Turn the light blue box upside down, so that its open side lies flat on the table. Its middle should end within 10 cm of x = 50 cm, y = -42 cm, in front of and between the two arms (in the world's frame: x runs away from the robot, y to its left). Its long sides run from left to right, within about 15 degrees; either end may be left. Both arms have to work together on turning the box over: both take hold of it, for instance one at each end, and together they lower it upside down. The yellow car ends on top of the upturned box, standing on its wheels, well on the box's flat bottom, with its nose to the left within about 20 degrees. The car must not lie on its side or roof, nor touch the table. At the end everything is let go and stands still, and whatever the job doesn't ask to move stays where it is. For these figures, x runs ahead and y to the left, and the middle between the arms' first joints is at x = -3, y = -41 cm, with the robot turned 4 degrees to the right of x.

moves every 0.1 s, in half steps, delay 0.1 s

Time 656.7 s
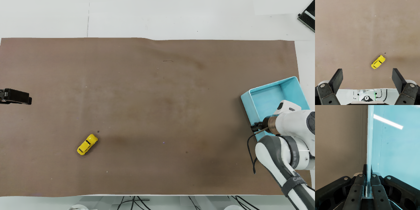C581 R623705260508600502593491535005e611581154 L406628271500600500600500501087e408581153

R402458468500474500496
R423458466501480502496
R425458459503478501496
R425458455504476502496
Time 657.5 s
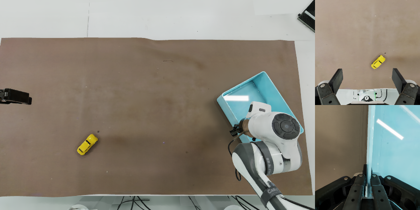C581 R598703257509600504583491555005e606580151 L406628271500600500600500501087e408581153

R415466447502468503496
R429474447502474503496
R425476445501472504496
R424478446501468504496
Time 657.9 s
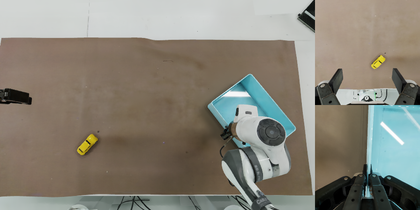C581 R588702255508600505576490564005e605580149 L406628271500600500600500501087e408581153

R414478445501464504496
R434478451501472504496
R430478451501472504496
R428478455502468503496
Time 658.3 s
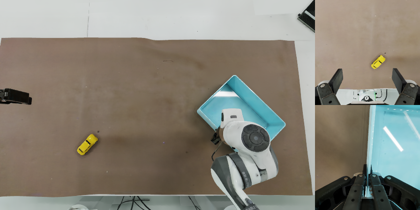C581 R577702251507600505566491575005e604580148 L406628271500600500600500501087e408581153

R416478456502464503496
R406478456502462503496
R402478461502460503496
R403478465501460504495
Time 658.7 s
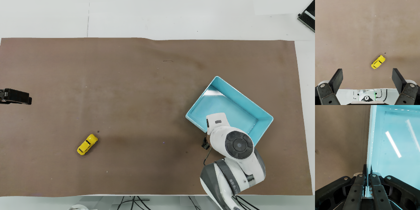C581 R564702247507600507552491585005e602580147 L406628271500600500600500501087e408581153

R404478474501460504496
R403478482502462506496
R400480486502462506496
R427482492501472504496
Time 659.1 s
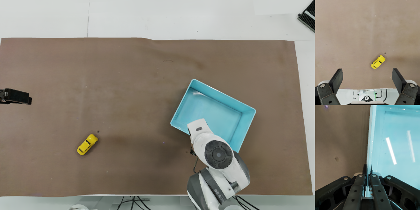C581 R547702243505600508534491594005e600580148 L406628271500600500600500501087e408581153

R428482494501472504496
R426482498499470503496
R414480496501464502496
R430482497501470502496
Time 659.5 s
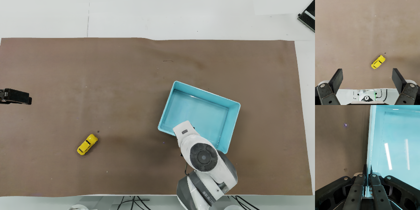C581 R537702242502600508523492597005e599581152 L406628271500600500600500501087e408581153

R427482497502470499496
R426482498502470499496
R414482499502466499496
R431482499502472499496
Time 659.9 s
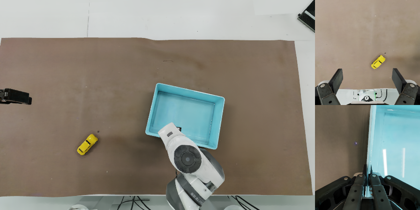C581 R523702241500600508509492599005e596583158 L406628271500600500600500501087e408581153

R431482502501474497496
R435482504502476496496
R435482504502476496496
R438482502501478497496
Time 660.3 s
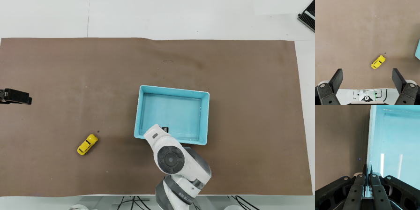C581 R514702241499600508500492600005e594585163 L406628271500600500600500501087e408581153

R452482501501482497496
R468492503501486497496
R480500502502488496496
R487504499502490496496
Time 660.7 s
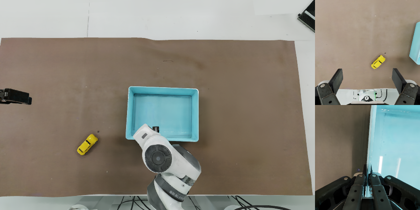C581 R507702242498600508494492599005e592586167 L406628271500600500600500501087e408581153

R489508495501490497495
R488514494501492497495
R485518493501492497496
R483524493501492497496
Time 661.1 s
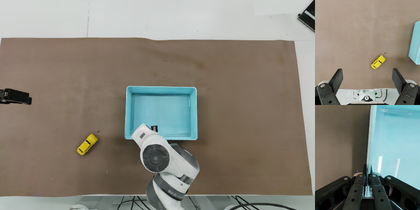C581 R507702242499600509493491599005e592587168 L406628271500600500600500501087e408581153

R483526493499492498496
R484526491499494498496
R486526490497494499496
R486526490497494499496
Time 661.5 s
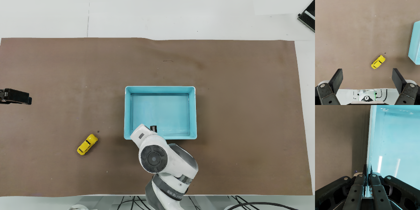C581 R506702243499600510492490599005e591587168 L406628271500600500600500501087e408581153

R486526490497494499496
R486526490497494499496
R486526490497494499496
R486526490497494499496
R486526490497494499496
R486526490497494499531 L519520499505508497500
R486526490497494499531 L537540501509514492500
R486504487497494499530 L566572501517530483500
R490474490499496498516 L589594492523544474500
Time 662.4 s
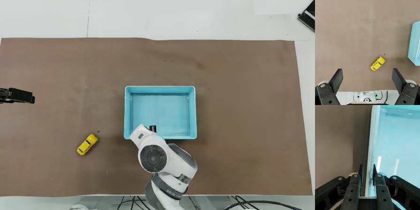C581 R505705241499600508491492599032e591588169 L410632273503600504600497496087e408580151

R509418499501496502500 L593600480530552470500
R530372501 L589596470533554467500
R572370513499498513500 L579586467534554469500
R611380523498500526500 L572578467536554468500
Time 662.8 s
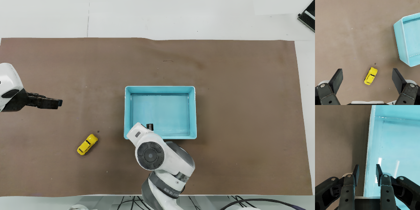C581 R503697244495600507491493599036e592587168 L424647275521597514593485468087e408580145

R642416533498500536500 L570572471536554468500
R658450539501502543500 L568570475536554468500
R654474537501502548500 L566568479536554468500
R645484534501504550500 L566566483536554468500
